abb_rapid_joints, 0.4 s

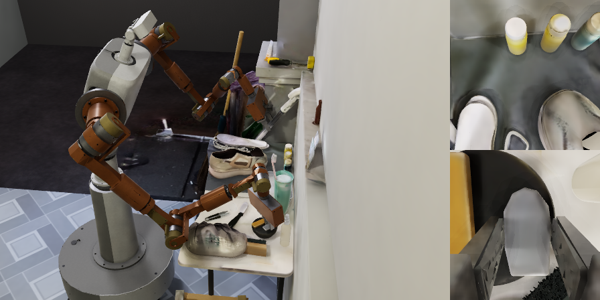R joints 155 -87 -81 -80 9 110 -25, 547 -242 70, 17 12 -98, 61 -79 1, 24. L joints 29 84 -65 -111 -7 112 -41, 527 284 194, 53 -5 -85, -8 -100 1, 84. Camera 519 -1561 1300, -9 82 -56, 99 10 0
T_ROB_R: MoveAbsJ [154.8,-87.1,-81.1,-80.1,9.1,109.6,-25.3], vmax, fine, tool0;
T_ROB_R: g_MoveTo 23.9;
T_ROB_L: MoveAbsJ [29.2,83.9,-64.7,-110.9,-7.3,112.0,-41.1], vmax, fine, tool0;
T_ROB_L: g_MoveTo 84.0;

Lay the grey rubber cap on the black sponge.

T_ROB_R: MoveAbsJ [154.1,-87.6,-80.7,-79.4,8.5,108.4,-26.1], vmax, fine, tool0;
T_ROB_R: g_MoveTo 0.0;
T_ROB_L: MoveAbsJ [29.4,84.0,-64.5,-110.8,-7.1,111.9,-41.2], vmax, fine, tool0;
